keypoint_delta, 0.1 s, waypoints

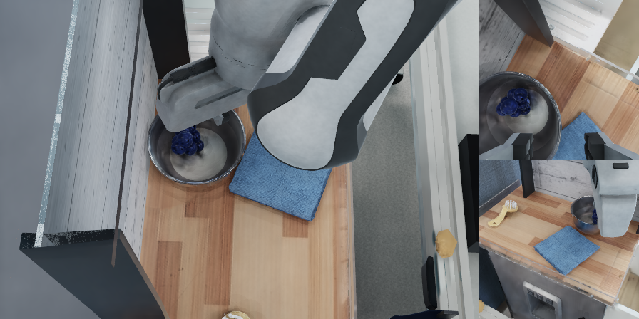R 2 716 350, -9 99 -5, 88 11 46, 40. Camera 798, 0 93 37, 100 0 0

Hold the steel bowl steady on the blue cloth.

R498511501512502507487499493
